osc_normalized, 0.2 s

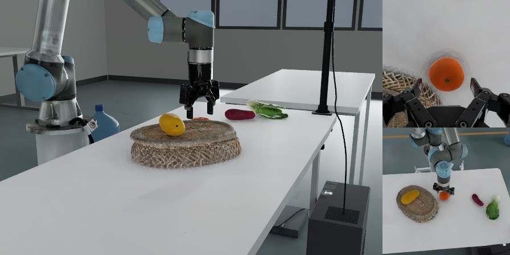R 439 272 59, 0 0 -100, -10 100 0, 87. Camera 1489 -601 363, -76 61 -24, 62 78 0

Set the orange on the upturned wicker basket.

[0.001, -0.003, -0.035, 0.000, 0.000, 0.000, -1.00]
